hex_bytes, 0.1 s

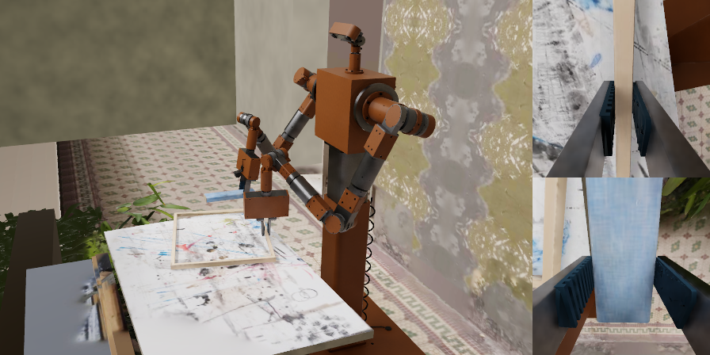R -92 799 2035, -16 99 -6, -35 0 94, 47. L -2 844 1740, -1 99 17, 99 -1 14, 12. Camera 864, 0 34 94, 100 0 0

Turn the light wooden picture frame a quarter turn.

800800800800800800F477B87F07F37F27FB84EFFF
